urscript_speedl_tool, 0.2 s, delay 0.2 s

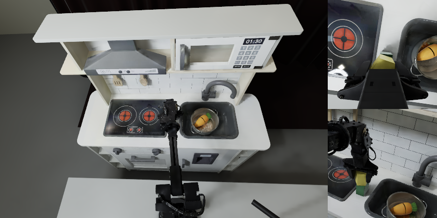R -16 651 338, -2 96 27, 99 -1 12, 38. Camera 775, -6 86 50, 100 7 0

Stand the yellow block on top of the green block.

speedl(in_tool([0.004, 0.002, -0.007, 0.00, 0.00, 0.00]), a=5)
rq_move(255)
